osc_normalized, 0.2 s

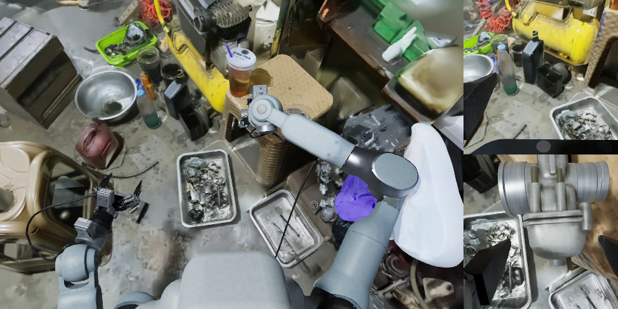R 635 -99 476, 40 2 -91, 4 -100 0, 78. L 421 331 521, 93 -25 -27, -26 -97 0, 101. Camera 35 6 1474, 43 -2 -90, -3 -100 1

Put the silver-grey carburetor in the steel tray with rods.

[0.013, -0.003, -0.036, 0.000, 0.000, 0.000, -0.54, 0.000, 0.000, 0.000, 0.000, 0.000, 0.000, -1.00]
